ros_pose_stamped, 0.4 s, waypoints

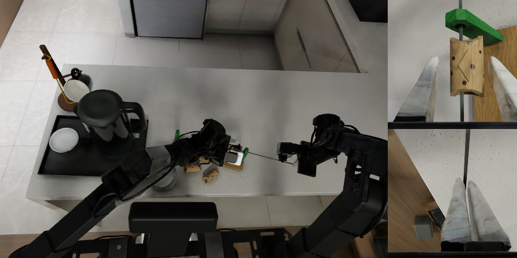R 288 -428 110, 13 -3 -99, 96 -26 14, 3. L 347 -218 95, 25 -78 -57, -76 21 -62, 51. Camera -5 -3 871, 48 -9 -87, -2 -100 9
right_pose: {position: {x: 0.2879, y: -0.4283, z: 0.1104}, orientation: {x: 0.793, y: 0.605, z: 0.043, w: 0.053}}
right_gripper: {position: 0.0028}
left_pose: {position: {x: 0.3474, y: -0.2175, z: 0.0945}, orientation: {x: 0.434, y: -0.773, z: 0.453, w: 0.094}}
left_gripper: {position: 0.0507}

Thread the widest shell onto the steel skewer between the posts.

right_pose: {position: {x: 0.2880, y: -0.4283, z: 0.1104}, orientation: {x: 0.793, y: 0.606, z: 0.044, w: 0.053}}
right_gripper: {position: 0.0000}
left_pose: {position: {x: 0.3422, y: -0.1957, z: 0.1093}, orientation: {x: 0.437, y: -0.772, z: 0.451, w: 0.097}}
left_gripper: {position: 0.0517}
